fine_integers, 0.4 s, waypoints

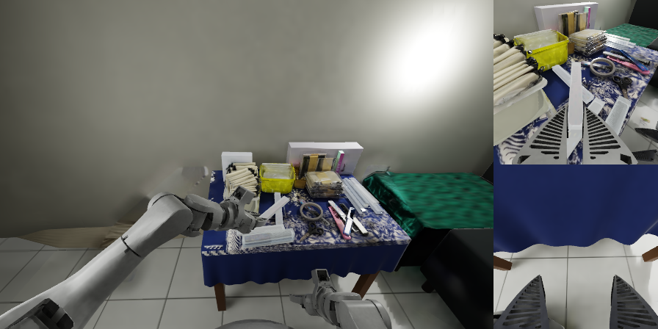R 417 -217 -217, 49 2 -87, 0 -100 -3, 119. L 562 -35 66, 54 -54 -64, -70 -71 2, 27. Base. Camera 41 26 633, 85 -1 -53, -2 -100 0
41661,-21672,-21736,-30141,121,-7816,11906,56200,-3550,6579,23918,-9625,11031,2715,0,0,0

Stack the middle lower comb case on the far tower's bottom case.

41649,-21678,-21739,-30146,122,-7802,11906,54727,1032,6257,20716,-13737,9415,2008,-7,-16,-2
